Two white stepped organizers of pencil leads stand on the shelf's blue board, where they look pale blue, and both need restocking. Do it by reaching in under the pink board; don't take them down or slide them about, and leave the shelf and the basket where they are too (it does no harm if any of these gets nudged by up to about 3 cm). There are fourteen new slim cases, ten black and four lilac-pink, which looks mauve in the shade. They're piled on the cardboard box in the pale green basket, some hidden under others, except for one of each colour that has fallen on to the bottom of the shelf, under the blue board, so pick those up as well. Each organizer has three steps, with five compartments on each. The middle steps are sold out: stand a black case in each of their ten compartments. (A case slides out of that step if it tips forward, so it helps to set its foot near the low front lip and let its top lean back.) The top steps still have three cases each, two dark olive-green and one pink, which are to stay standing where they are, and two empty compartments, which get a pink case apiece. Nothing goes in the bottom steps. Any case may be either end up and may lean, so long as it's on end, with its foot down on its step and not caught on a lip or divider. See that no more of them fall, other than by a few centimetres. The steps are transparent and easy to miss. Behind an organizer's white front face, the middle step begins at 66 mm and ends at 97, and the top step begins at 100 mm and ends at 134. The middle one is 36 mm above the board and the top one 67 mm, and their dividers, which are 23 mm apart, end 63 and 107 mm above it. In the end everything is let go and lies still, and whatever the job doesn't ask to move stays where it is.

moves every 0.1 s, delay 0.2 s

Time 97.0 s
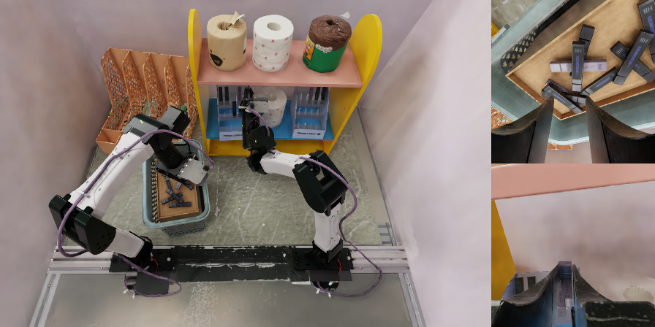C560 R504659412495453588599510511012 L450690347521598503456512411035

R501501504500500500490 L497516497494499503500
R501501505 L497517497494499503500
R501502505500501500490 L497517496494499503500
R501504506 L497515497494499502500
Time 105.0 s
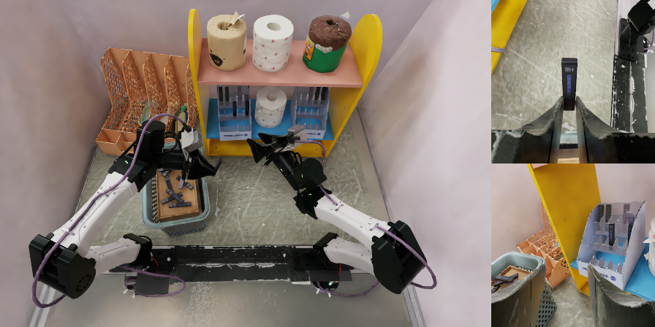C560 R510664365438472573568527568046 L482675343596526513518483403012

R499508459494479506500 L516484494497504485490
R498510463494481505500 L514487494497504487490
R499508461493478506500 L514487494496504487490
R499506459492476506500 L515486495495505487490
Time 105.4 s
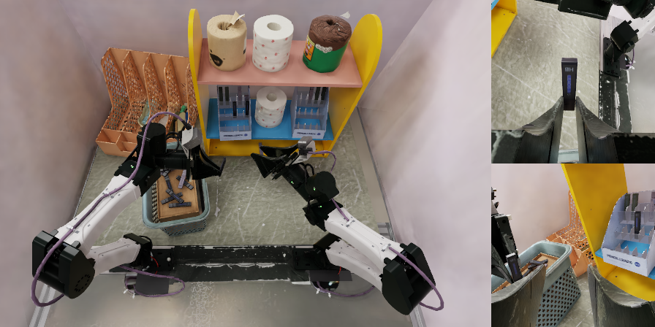C560 R512665352429469563553534577046 L486673342599515509512474404012

R498508470492481504500 L512490496496504489490
R497505469491480504500 L512491496494504489490
R495505471490479503500 L511489496494504489490
R497507478491483501500 L510490496496504491490
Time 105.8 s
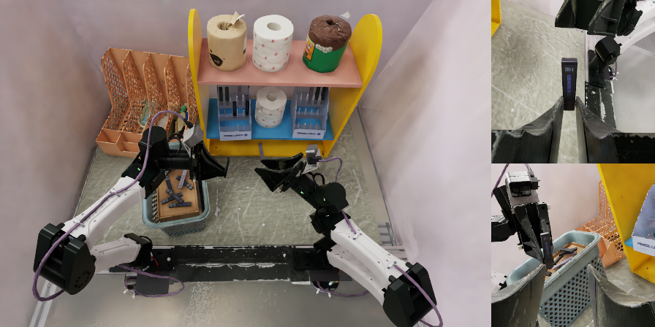C560 R514664341421465550535541584046 L489671340600505504506465406013

R491504491493488499500 L510491496495505491490
R487500501495492498500 L509491495495505491490
R486499507496495498500 L508493495495504491490
R489494507498497499500 L509494495494505492490
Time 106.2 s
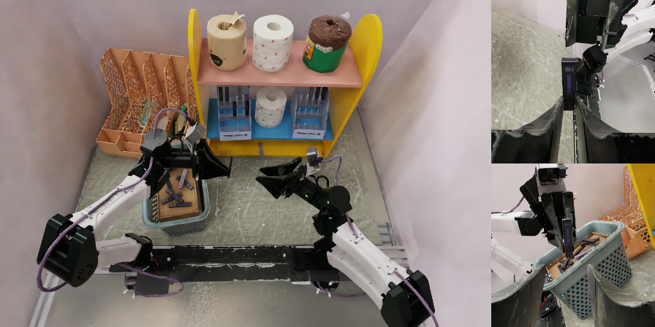C560 R513665335415466542523548585046 L492669340600498500499457410013

R493489503 L510492494495505491490
R496486500503499501500 L510492495496504492490
R497485500504499501500 L509495496497503494490
R497485500504499501500 L508496497499503495490
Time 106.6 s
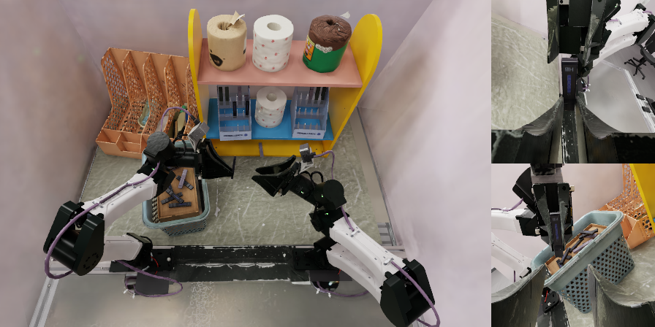C560 R511669338414472542522553582046 L495669339600492494491449414012

R497486501504499501500 L509498498500502496490
R497490501503499500500 L509499499500502496490
R498496500 L506496499501501497490
L504494499503499496490
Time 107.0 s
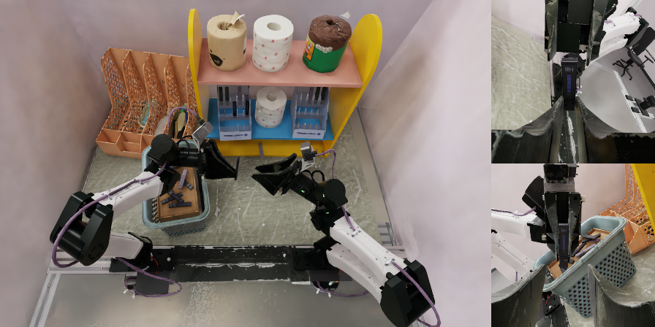C560 R511665337414469541521551583046 L497670338599490490486445418013

L502492499504499496490
L502492500505498496490
L502493500504498497490
L502494501504498497490
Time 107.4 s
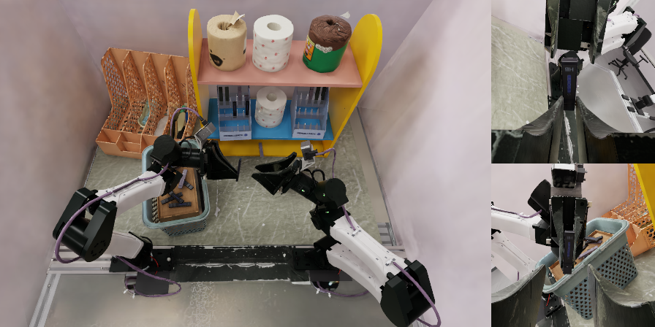C560 R510664337414469540520550584046 L498670338599489489484443419013

L502495501504498497490
L501495502503498497490
L501497502502498498490
L500499502
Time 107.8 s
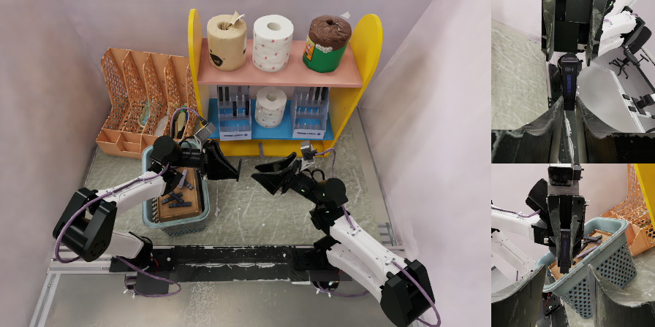C560 R510664337413469540521550584046 L499669337599488488483446418012

hold
hold
L500502500
L500502500
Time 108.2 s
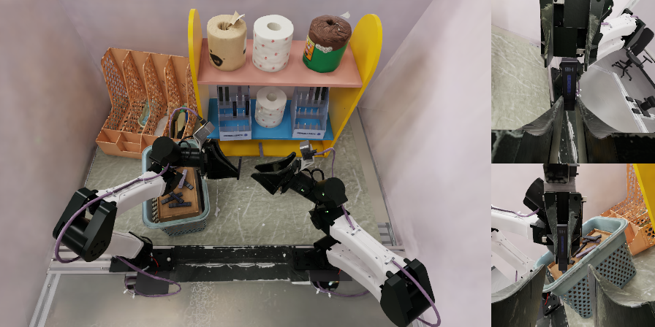C560 R510665338413470540521550584046 L499668338598487489484448416012

L500502500
L500502500
L500502500
L500502500
L500502500
R492495503499498500500 L500502500
R485490506498496500500 L500502500
R480488507498495500500 L500502500
R482492508498496499500 L500502500
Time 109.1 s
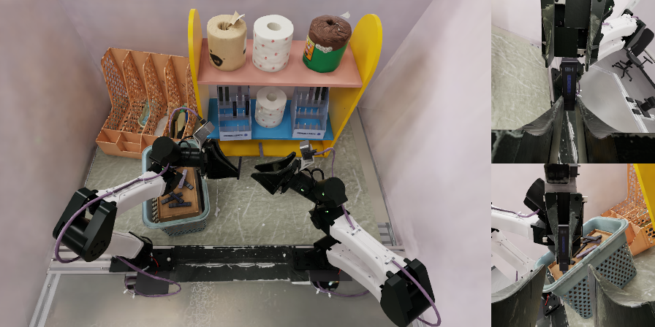C560 R509664337413469539520550584046 L499668338599486489484447416012

R487495505498497500500
R491492503
R492492502500498501500
R492495503
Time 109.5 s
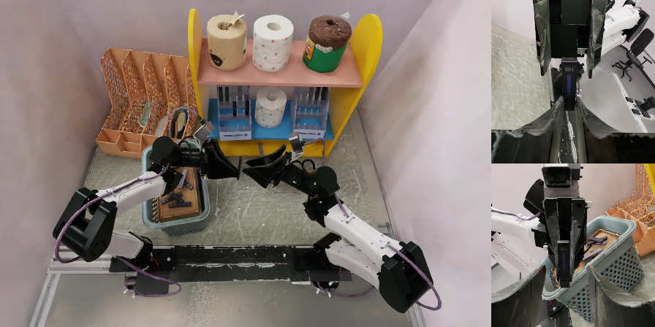C560 R503662340411473536517552584046 L499668338599487489484447417012

R493495504
R494496503500499501500
R494495503
R497496503
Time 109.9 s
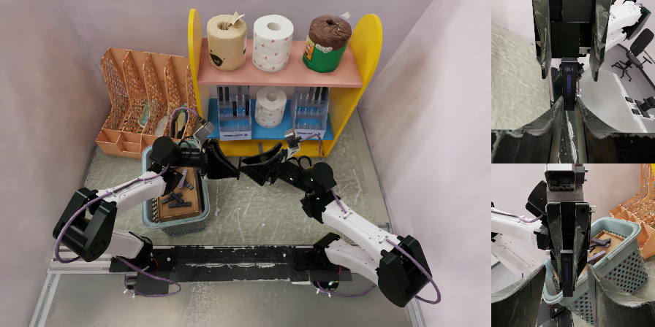C560 R501661341410473534515553584046 L499668338599487489484447417012

R498495501
R500496501
R501496501
R501496501
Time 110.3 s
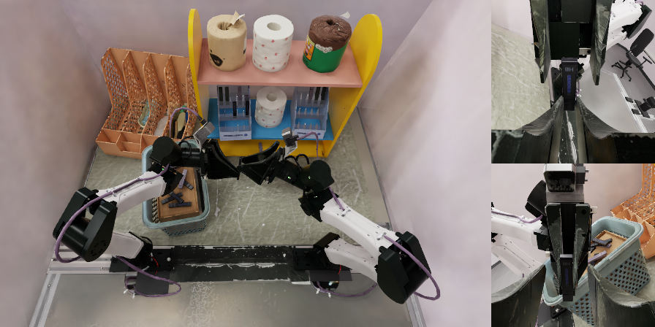C560 R499661341409474533515553583046 L499668338599487489484447417012

R501496502
R501496502
R501496502
R501497502
R501498501
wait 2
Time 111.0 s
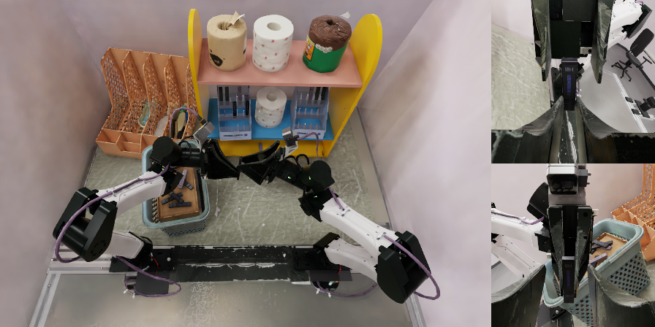C560 R499660341410472533514552584046 L499668338599487489484447417012

hold
hold
hold
R500501500499499499461
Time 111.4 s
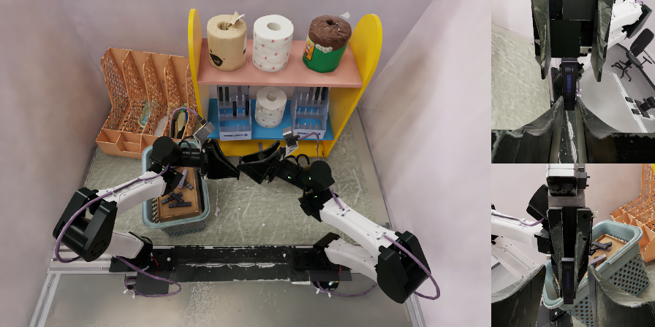C560 R500660341410472533515552584046 L499668338599487489484447417012

R500500500499499499461
R500501500499499499472
R499500498500499499495
R499500498500499499495
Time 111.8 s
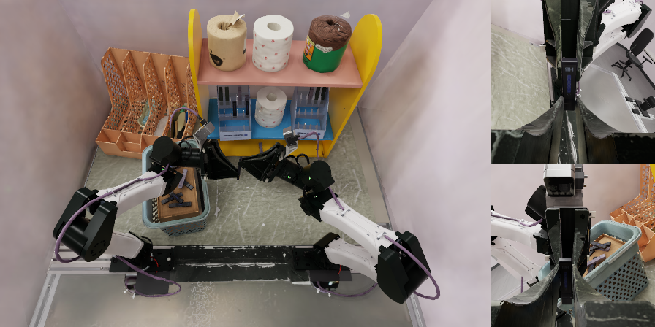C560 R500660342410472534516553584012 L499668338599487489484447417013

R499500498500499499495
hold
hold
L500500500500500500519
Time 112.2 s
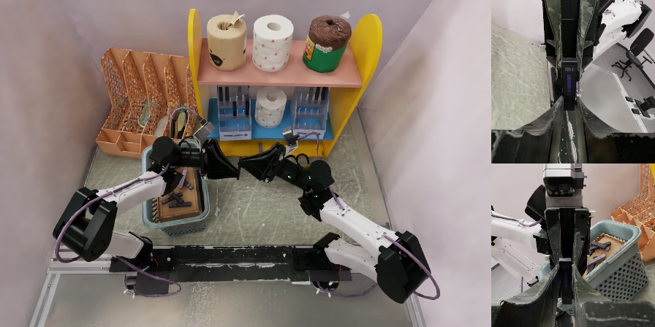C560 R500660342410473534516553583012 L499668338599487489484447417013

L500500500500500500519
L500500500500500500517
hold
R509505498501502501490 L490503502499496501500
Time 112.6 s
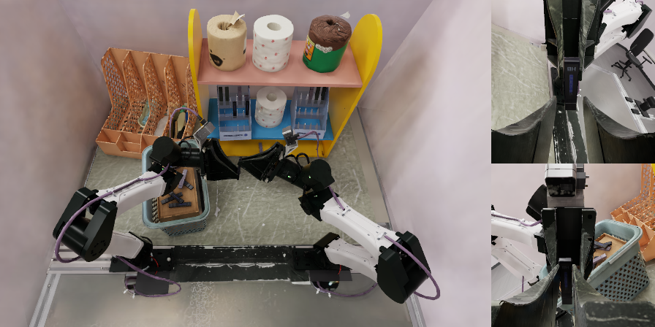C560 R499660342410473533515553584013 L499668338599487489484447417030

R518508496502505501490 L480506504499492501500
R528511501505512500490 L471509507497486503500
R534515509507518499490 L466505510499481504500
R534516522507523497490 L471502510500480505500
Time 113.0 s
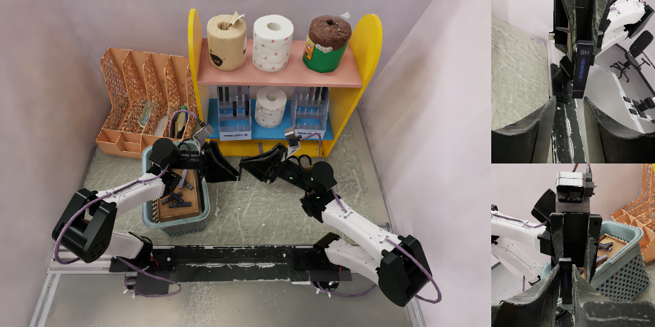C560 R501659341410472533515552584013 L498671338599488491486443419030

R533519533506527495490 L478505509499480507500
R533520541504529494490 L483510510497481510500
R534520544503529493490 L484513510496482512500
R537519547502529493490 L483514511497483513500
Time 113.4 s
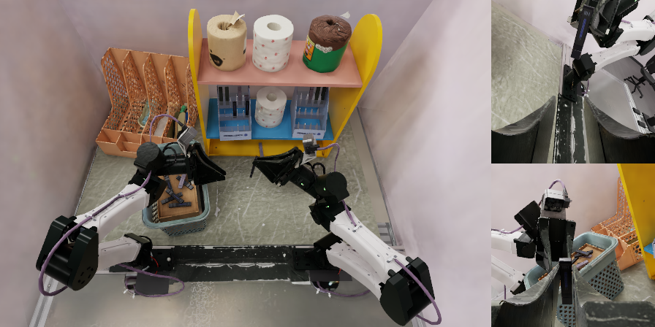C560 R510658341416466543527543586012 L488672339599492507501441419030

R538517547502529493490 L483511511499483514500
R529516537500522494490 L487504510501487511500
R529514537500521494490 L486499509503488511505
R530512539500522494490 L485495508504489511505
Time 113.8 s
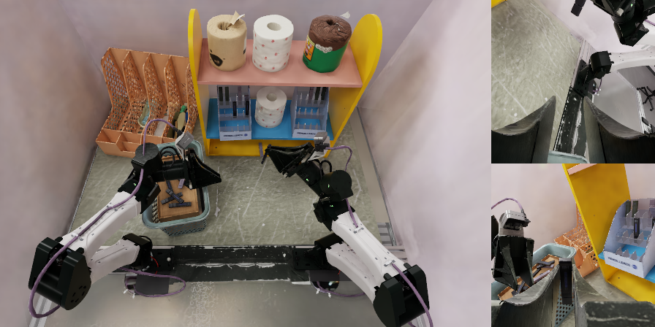C560 R521659354429467562552535578012 L484678339597507523522437426030

R530509536500521495490 L486493507505491510500
R532503537502521496490 L484492507505491511500
R535500538503522496490 L482493507505490513500
R534498537503521496490 L482493507505491512500
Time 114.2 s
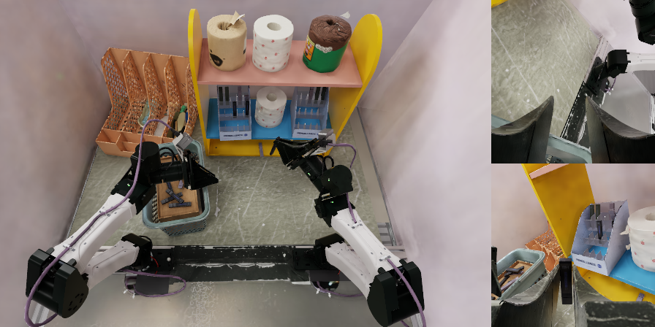C560 R527662363439470573566532568012 L481681340593518532536438430035

R535496537504522495490 L480493506505490514500
R537492536506522495490 L478494505504490516500
R536491533507521495490 L479493505504491515500
R538492535507523495490 L476492505503490516500
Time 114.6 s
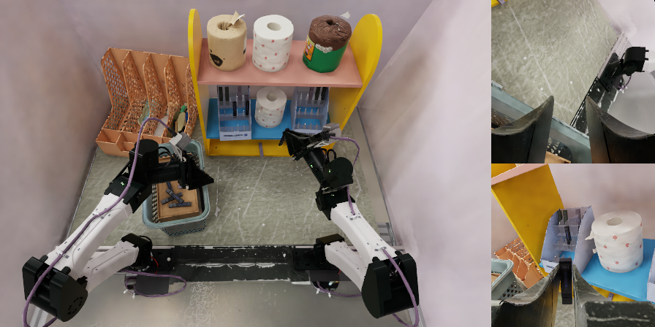C560 R534664372449473582577529557012 L477683341588529538548442434035

R539492535507524494490 L474493504502490517500
R535491530507521495490 L477492504502491515500
R539491531508523494490 L476492504501491517500
R541491531508525492490 L474495504499490519500
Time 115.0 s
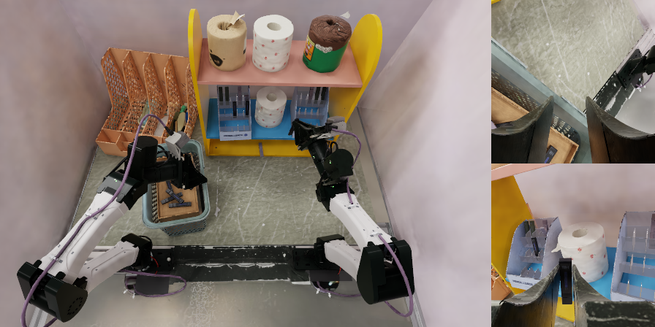C560 R543663383464473589588522542012 L470684342577545545564450442035

R534491525508521494490 L479494504499492515500
R534492524507523493490 L479494503498492516500
R536492524508524492490 L478495502496492518500
R537495529506526491490 L476493502495492521500
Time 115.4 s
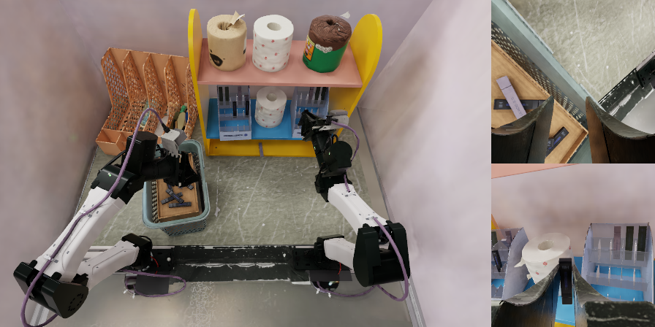C560 R551663392478472594595514527012 L464684342564559549577459450035

R535499532505526491490 L476493502494492522500
R528499522504520493490 L480494501497495517500
R521502518502514496490 L482494500497496515500
R516504514501509498490 L484493500498497514500
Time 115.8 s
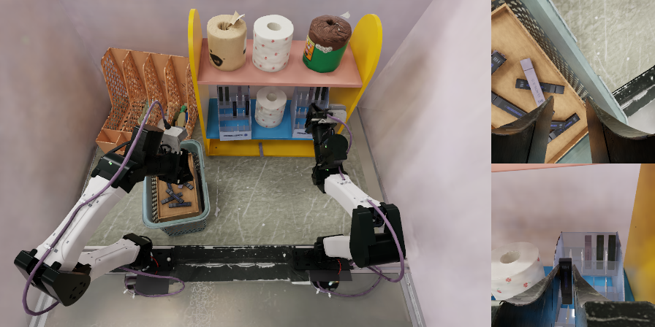C560 R558664401494471596600505508012 L458685343547574548587471460035

R512505516500506499490 L487490502498497512500
R511509516499505499490 L490490503499498511500
R511507511500505499490 L492491502501499507500
R510505509500505500490 L493490502501499507500
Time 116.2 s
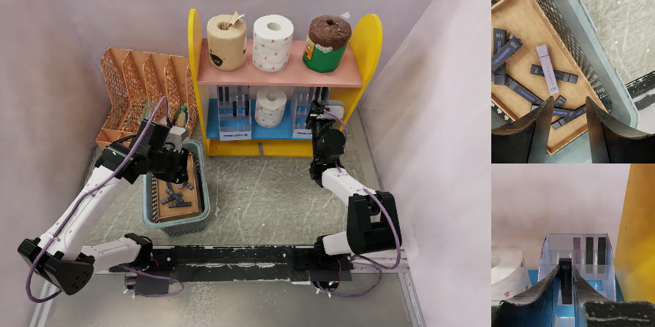C560 R560666406498472596600502502012 L454685342535583543591480464035

R510503508501504500490 L493489503501498507500
R510503509501504500490 L493488505500498508500
R510505509501504500490 L493489506500498508500
R510504508501504500490 L493490505500498506500
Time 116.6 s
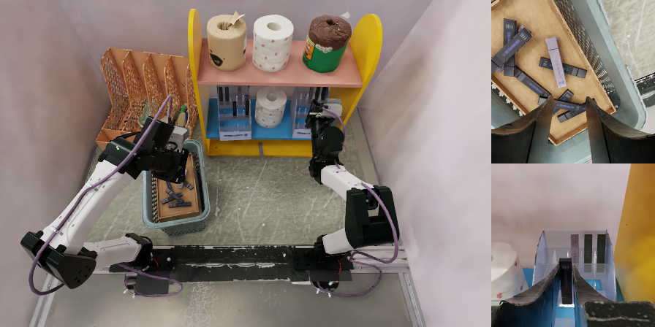C560 R561668408499474597600502501012 L452686342527587541593486466035

R509501505501504500490 L495490506500498505500
R509498503502504500490 L496489507500497504500
R508498502502503500490 L498489507501498503500
R508499502502503500490 L499490506502498501500
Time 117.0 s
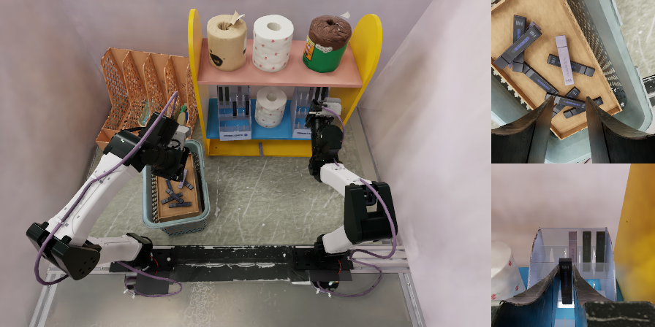C560 R561670410500476597600501501012 L451686342520591537594492468035

R508499502502503500490 L499490504503499500500
R507499501502503500490 L500489503504499499500
R505499501 L501489504504499499500
R503499500 L501489504504499499500
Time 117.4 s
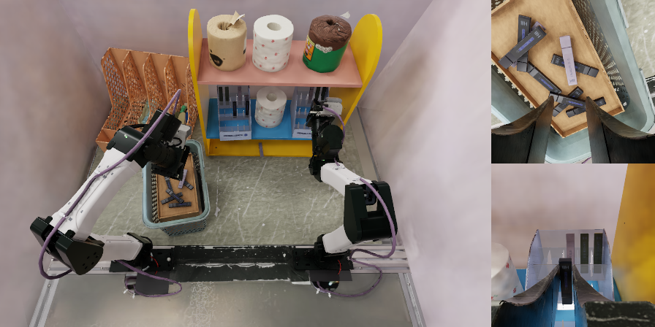C560 R562670410501475597600501500012 L450686343517592536595494469035

L501490504504500499500
L501493503
L500497501
R499502500
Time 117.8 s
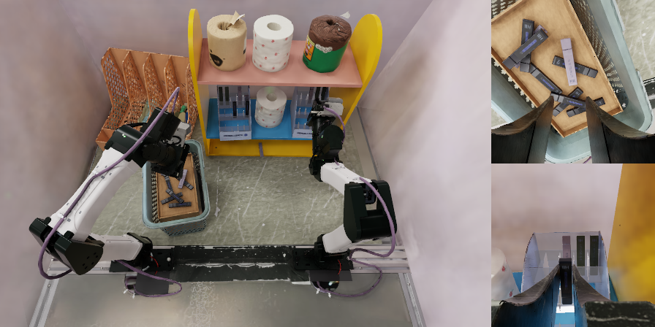C560 R563669410502473596600502498012 L450684344517591538595495469035

R499502500
R499502500
R499502500
hold
R499502500
R499503508 L500506499497495500500
R498503516 L500513499494490501500
R497504521498500500490 L501522499490486502500
R497502522 L502531499486484504500
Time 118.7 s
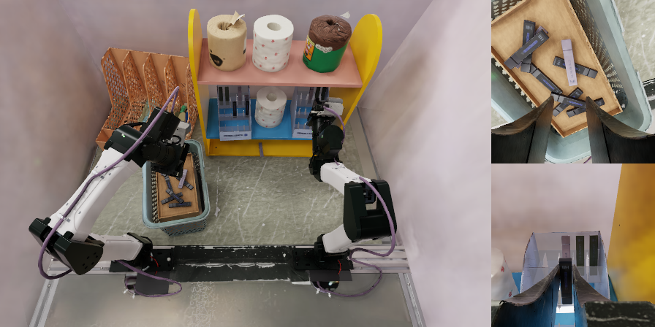C560 R563670411503474596600501498012 L450683344517591539595495471035

R498502515 L501539499483487506500
R498505512498500500490 L500542498482491508500
R499511507497500500490 L498538496484495508500
R499511505497500500490 L497533495487497507500
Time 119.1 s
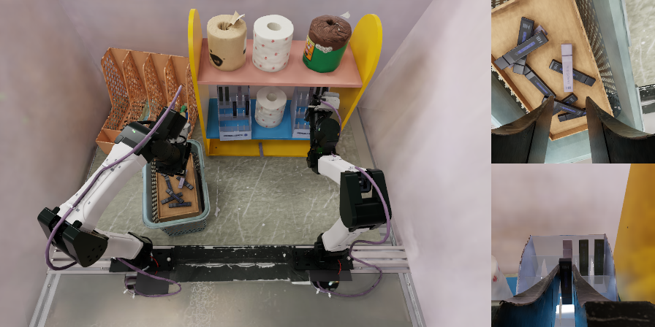C560 R563671417503475597600501498012 L451687345513593534598493482035

R499514502496500500490 L496526494489498506500
R499515501496500500490 L496521493491499505500
R499514499496500500490 L496518494493499505500
R499513499496500500490 L496516494493499504500
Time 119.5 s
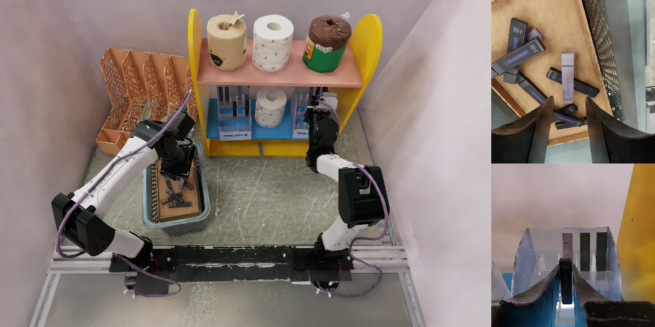C560 R562675419503478597600501497012 L452695345507597524599497486035

R499515498496499500490 L496515495494499504500
R499518498495499499490 L497514496494499504500
R498521498494499499490 L497513496494499503500
R498523497494499499490 L497512496495499503500
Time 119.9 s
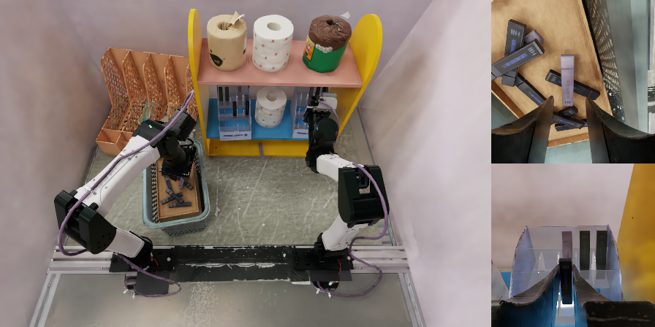C560 R562676419503478598600501497012 L452696346506597522599497486035

R499521497494499499490 L497511496495499503500
R498519497495499500490 L497511496495499503500
R498515497496499500490 L497511496495499503500
R498515497496499500490 L497511496495499503500
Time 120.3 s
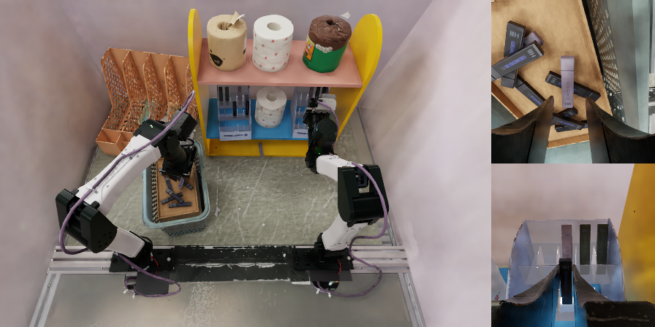C560 R562678419503480598600500497012 L452697346505598522599498486035

R498514497496499500490 L497510496496499503500
R499514497496499500490 L497507496497500502500
R498511498497499500490 L497504496
R498508499 L498501498
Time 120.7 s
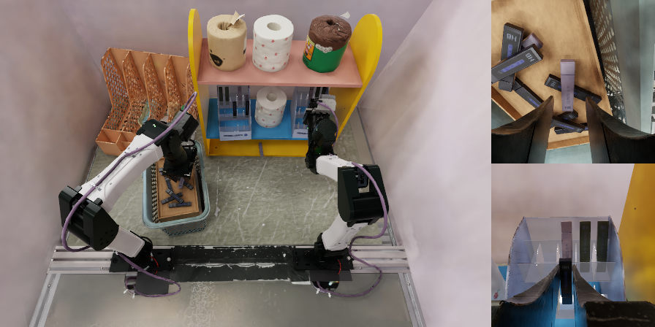C560 R563679419503481598600500497012 L452699345504598519599499486035

R498504500
R498503500
R499502500
hold
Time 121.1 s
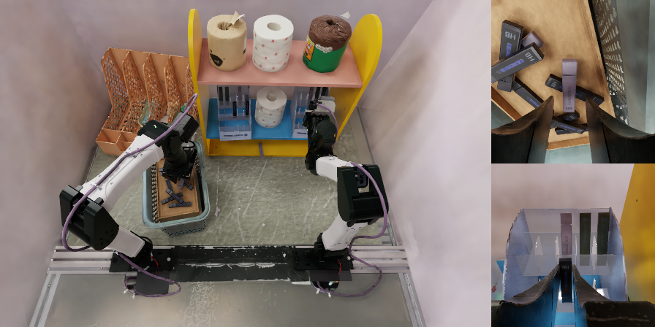C560 R563681418503483598600500497012 L451699345503598518599500486035

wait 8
R499501500499500500514 L500500500500500500472
R499501500499500500507 L501500500500500500472
R500498500500500500506 L501500500500500500481
R500491500 L500500500500500500495
R500482491505500501500 L501491500504500497495
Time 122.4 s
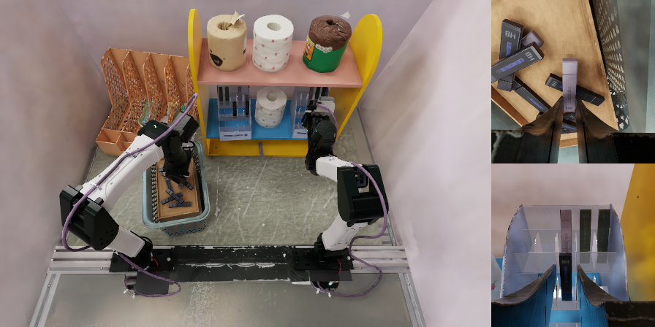C560 R563682418503484599600500497022 L451699345503598518599500486012

R499476483506500501500 L501481500507500495495
R499469469509498501500 L504471500512503490490
R497457460512497502500 L506462500516505486490
R496456466512497502500 L507466500514506486490
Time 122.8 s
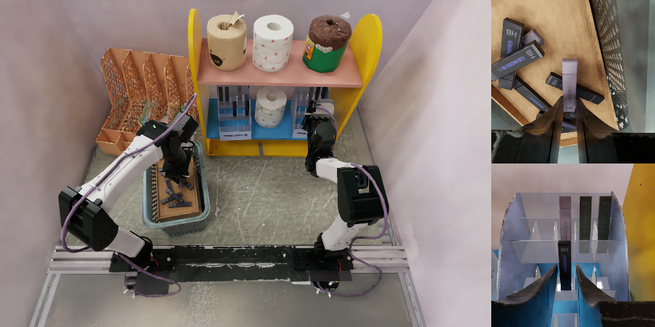C560 R563685416502488599600499497019 L451698344504598519599499486012

R489459466513494503500 L511472502513508485490
R483468464511490504500 L514478505511510485490
R480476461510487504500 L517481506511511485490
R474470460512484506500 L519482505512513483490
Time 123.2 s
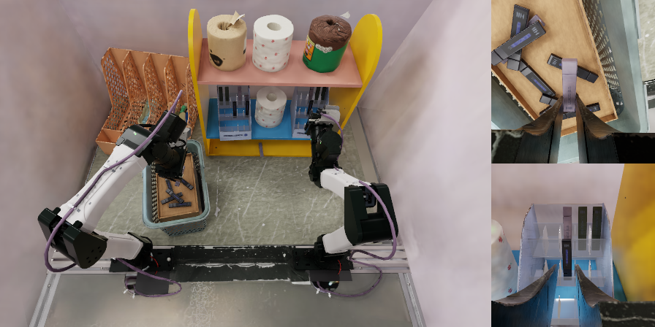C560 R562679406500482598600501501019 L451690343514594530598491481013

R469467462513481507500 L520481504513515482490
R470471468511482506500 L519482504512513483490
R469472467511482506527 L521480505513515483490
R468473465511481506527 L523480505513516483490
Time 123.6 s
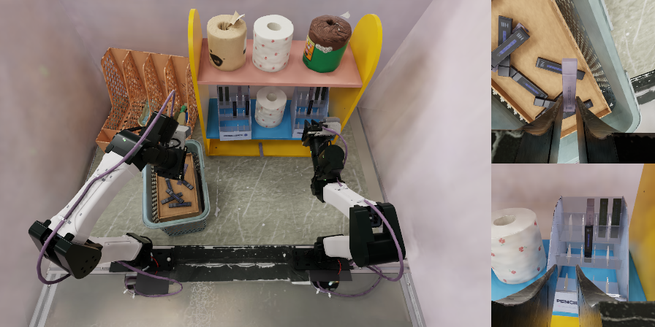C560 R556678394487479597599505515019 L454687342529589535594482470013

R470475467511483505520 L522482505512515484490
R469473465511483505500 L523481505513515484490
R469472464512483505500 L525479504514516484490
R470474464511484505500 L524479504513516484490
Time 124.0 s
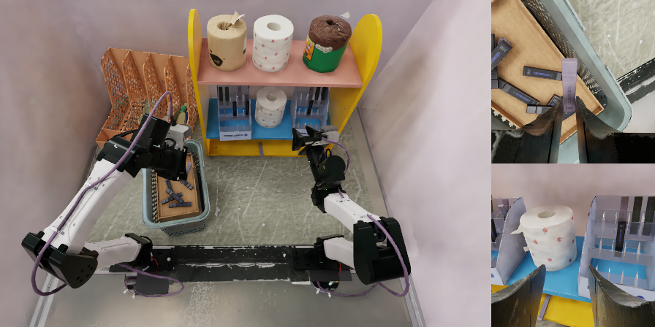C560 R548676385472475593595509531046 L457684342542582538587475458013

R471474462511483505500 L526478503514516484490
R470474462511483505500 L527477503514517483490
R472476463511484504500 L526478502513516484490
R471476461511483504500 L527476501514517484490
